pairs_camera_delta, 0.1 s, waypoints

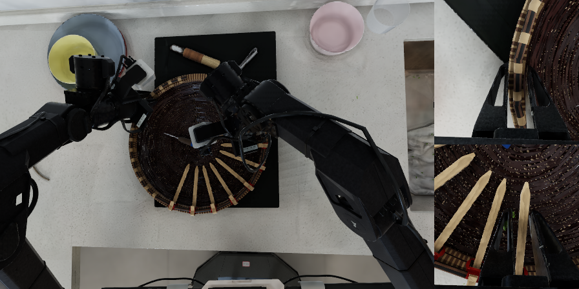R 34 -26 658, -15 13 98, -26 -96 8, 17. L -156 -109 683, 41 -29 87, 71 69 -11, 14. Camera 706, -10 -5 -99

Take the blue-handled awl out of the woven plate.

R: position x=-1 y=+0 z=-1 rotation rx=+0.4 ry=-0.2 rz=+0.4 grip=+1 | L: position x=+4 y=+3 z=+0 rotation rx=-0.2 ry=+0.1 rz=+0.5 grip=-14
